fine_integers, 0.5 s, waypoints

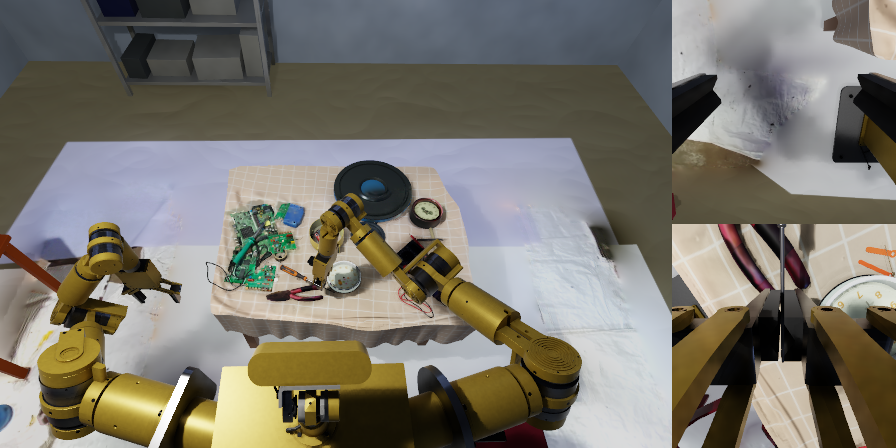R 419 -8 90, 3 7 -100, 88 -48 -1, 3. L 348 482 137, 0 0 -100, 0 -100 0, 91. Camera -143 -17 1248, 57 -3 -82, -2 -100 2
41944,-805,9021,-26558,-15793,-941,257,34773,48160,13713,-31410,51,65,9100

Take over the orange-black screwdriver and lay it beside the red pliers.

38038,3772,8293,-22502,-20890,-1073,0,34767,48177,13713,-31405,52,68,9100
